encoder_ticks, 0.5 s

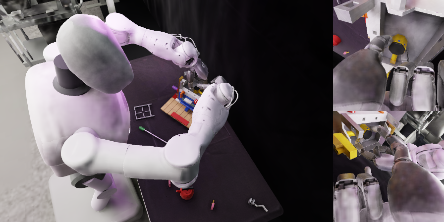R joints 106 -32 -16 74 -46 15 -8, 559 -7 270, -19 62 -76, -98 -4 21, 67, tips -61 -55 199, -57 -135 199, -27 -77 96, -7 -80 91, 11 -88 81. L joints 99 -27 -12 69 -80 30 -8, 557 66 177, -17 -6 -98, 97 -18 -16, 31, tips -49 75 194, -49 116 195, -27 77 97, -6 80 92, 12 87 83. Camera 120 -559 1063, 22 52 -83, 92 -40 -1
3260,1685,1863,2888,1523,2221,1954,67,-61,-55,199,-57,-135,199,-27,-77,96,-7,-80,91,11,-88,81,3170,1740,1915,2834,1133,2385,1957,31,-49,75,194,-49,116,195,-27,77,97,-6,80,92,12,87,83

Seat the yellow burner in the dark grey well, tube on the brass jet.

3260,1685,1863,2888,1523,2221,1954,70,-61,-55,199,-57,-134,199,-27,-77,97,-7,-80,91,11,-88,81,3178,1737,1918,2832,1135,2395,1963,42,-51,72,195,-50,118,195,-27,77,97,-6,80,92,12,87,83
